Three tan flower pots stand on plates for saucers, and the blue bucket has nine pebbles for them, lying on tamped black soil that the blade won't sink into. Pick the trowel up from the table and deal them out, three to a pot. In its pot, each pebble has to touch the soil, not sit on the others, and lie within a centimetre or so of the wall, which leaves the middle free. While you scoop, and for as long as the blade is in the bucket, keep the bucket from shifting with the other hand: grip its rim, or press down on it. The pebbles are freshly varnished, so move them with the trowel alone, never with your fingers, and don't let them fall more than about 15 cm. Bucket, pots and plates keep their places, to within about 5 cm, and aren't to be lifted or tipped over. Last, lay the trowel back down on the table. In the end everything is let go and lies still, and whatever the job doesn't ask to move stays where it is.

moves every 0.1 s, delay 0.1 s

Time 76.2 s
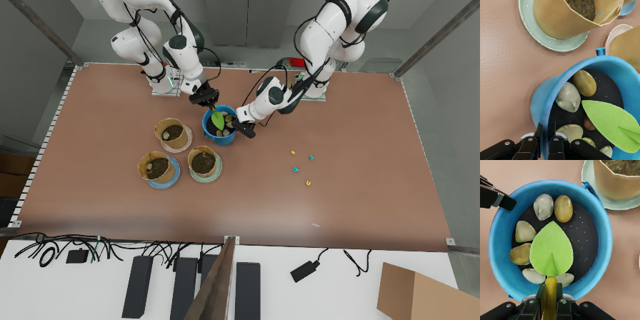C572 R465709393523597489406520473017e372592472 L495722367455589506420456540010e602605429

R504507500516496505490 L503498501
R506507498519495506490 L503498501
R509510497519495507490 L503498501
R510513495519495507490 L503498501
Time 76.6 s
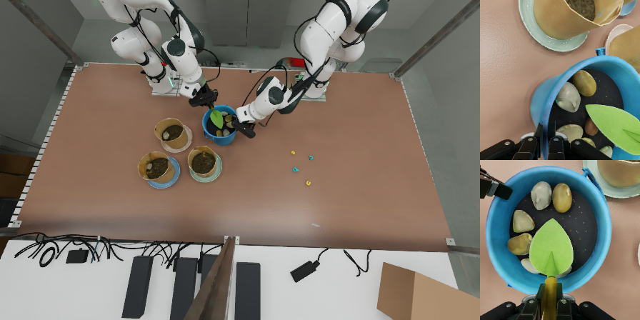C572 R463708394521598502406521473017e373592470 L495722367455589506420456540010e602605429

R507520495511497504490 L503498501
R504526495503497500490 L503498501
R499528492496498498490 L503498501
R495527490492499496490 L503498501
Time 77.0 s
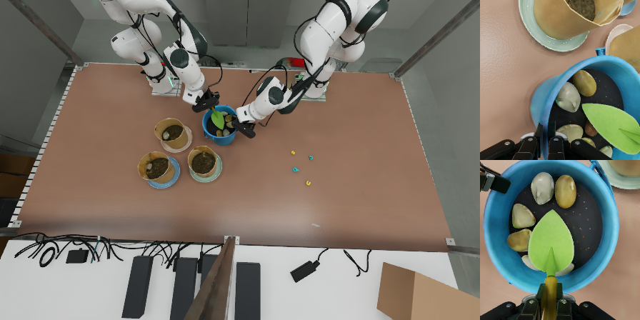C572 R464710394519598511407521471017e377593464 L495722367455589506420456540010e602605429

R491525488491500497490 L503498501
R490521488492500497490 L503498501
R490516491495500498490 L503498501
R491511491497500499490 L503498501
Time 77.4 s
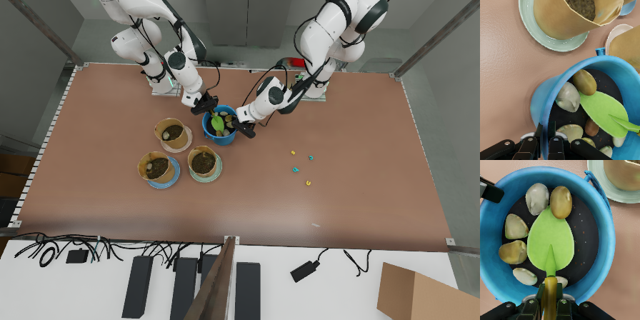C572 R463715390523597503408523468017e377593464 L495722367455589506420456540010e602605429

R491509490498501499490 L503498501
R491508489498501500490 L503498501
R492507489497500500490 L503498501
R494507491 L503498501
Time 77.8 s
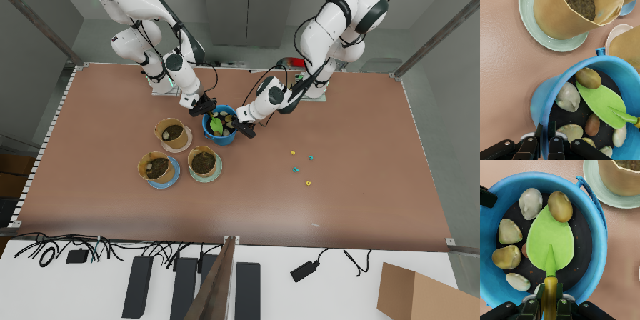C572 R462716388524597500408523468017e377593463 L495722367455589506420456540010e602605429

R495506491 L503498501
R495505490 L503498501
R496505491 L503498501
R497505492 L503498501
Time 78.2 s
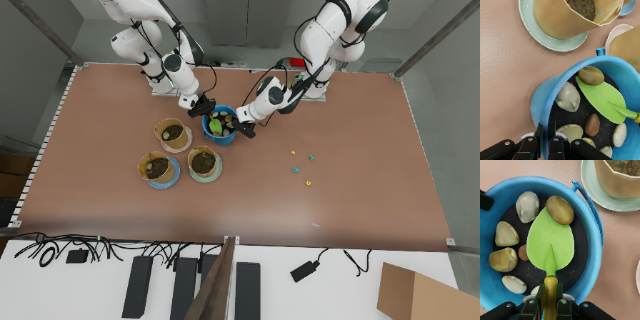C572 R461717386525597499408523468017e376593463 L495722367455589506420456540010e602605429

R498505494 L503498501
R499505495 L503498501
R499505495 L503498501
R500505496 L503498501
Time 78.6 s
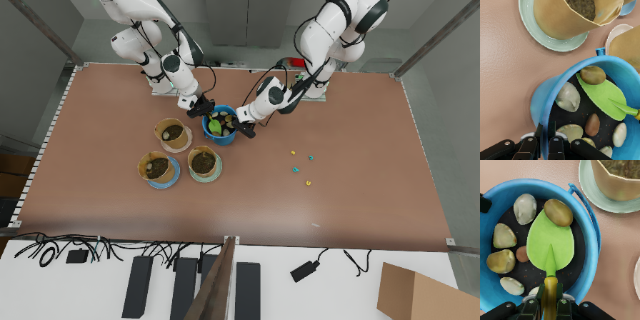C572 R460717385525597499408523468017e376593463 L495722367455589506420456540010e602605429

R501505497 L503498501
R501504499 L503498501
R500504499 L503498501
R500504500 L503498501
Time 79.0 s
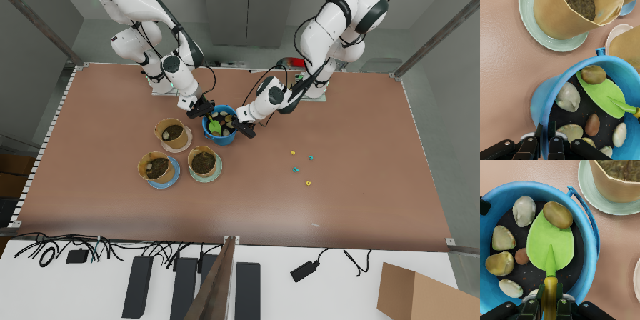C572 R460717385525597498408523468017e377593463 L495722367455589506420456540010e602605429

R500503499 L503498501
R500502499 L503498501
L503498501
L503498501
